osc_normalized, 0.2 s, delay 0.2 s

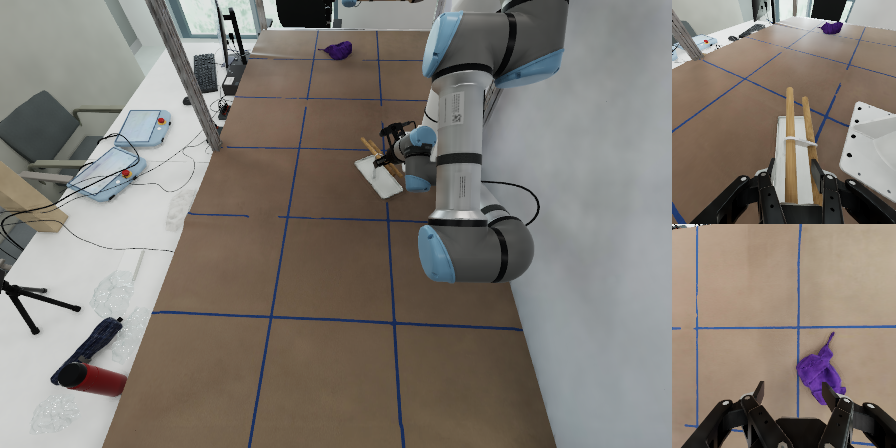R 491 -782 203, 1 8 -100, -2 -100 -8, 87. L 226 208 127, 28 -50 -82, -87 -50 1, 56. Camera 361 1117 1010, 4 -57 -82, -100 -4 -2

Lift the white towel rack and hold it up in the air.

[-0.007, 0.043, 0.010, 0.003, -0.001, 0.013, -0.99, 0.002, 0.001, 0.000, 0.000, 0.000, 0.000, 0.62]
